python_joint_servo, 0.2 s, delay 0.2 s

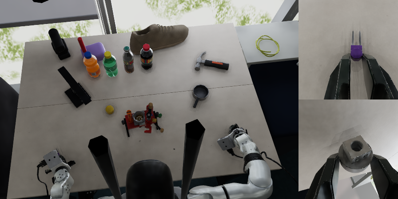R joints -28 -90 51 12 -25 -10 25, 288 -383 35, 52 -19 -83, 79 48 39, 36. L joints 24 59 19 -14 -76 25 29, 230 385 35, 69 39 -61, 48 -88 -2, 13. Camera -27 12 1047, 44 -3 -90, -8 -100 -1
right.servo_j([-0.486, -1.576, 0.896, 0.206, -0.435, -0.183, 0.433])
right.gripper.move(0.036)
left.servo_j([0.423, 1.032, 0.339, -0.250, -1.322, 0.436, 0.498])
left.gripper.move(0.013)

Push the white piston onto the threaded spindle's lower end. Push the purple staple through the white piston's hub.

right.servo_j([-0.579, -1.662, 0.778, -0.085, 0.011, -0.159, 0.717])
right.gripper.move(0.000)
left.servo_j([0.590, 1.215, 0.476, -0.470, -1.248, 0.442, 0.058])
left.gripper.move(0.000)
